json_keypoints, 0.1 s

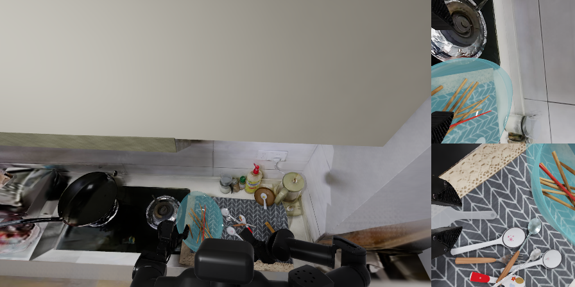R 279 -134 91, 28 30 -91, 73 -68 0, 28. L 376 231 182, 81 -11 -57, -16 -99 -3, 105. Camera -79 31 1390, 65 1 -76, 3 -100 2
{"right": {"points": [245.0, -170.0, 200.0, 260.9, -117.8, 90.4, 296.5, -150.8, 90.6]}, "left": {"points": [279.0, 244.5, 250.2, 366.8, 169.5, 179.6, 386.2, 293.1, 183.4]}}

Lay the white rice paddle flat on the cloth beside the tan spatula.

{"right": {"points": [248.9, -165.7, 188.3, 264.5, -113.2, 78.7, 300.6, -146.6, 78.9]}}
